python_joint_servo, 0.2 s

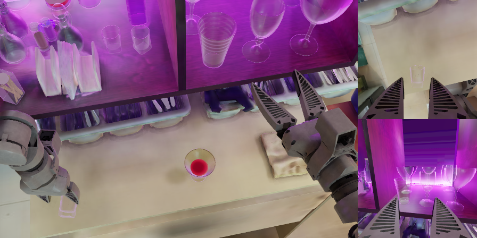R joints -100 0 3 -151 2 -16 10, 461 -200 376, 99 14 -9, 14 -99 0, 86. L joints 8 59 55 -89 -118 78 50, 419 319 75, -1 1 -100, -25 -97 0, 65. Camera 66 87 985, 50 -10 -86, -20 -98 0
right.servo_j([-1.753, -0.005, 0.056, -2.641, 0.034, -0.279, 0.168])
right.gripper.move(0.086)
left.servo_j([0.141, 1.031, 0.955, -1.549, -2.065, 1.355, 0.879])
left.gripper.move(0.065)

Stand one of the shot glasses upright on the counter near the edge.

right.gripper.move(0.088)
left.servo_j([0.139, 1.013, 0.958, -1.523, -2.034, 1.363, 0.851])
left.gripper.move(0.067)
